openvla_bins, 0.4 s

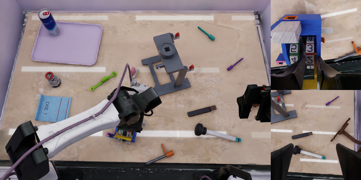R 342 24 651, -3 -55 83, 100 -5 0, 85. L -15 129 819, 6 17 98, 98 19 -9, 23. Camera 907, -2 -37 -93

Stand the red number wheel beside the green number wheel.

128 128 128 128 128 128 255 125 125 104 129 127 127 64
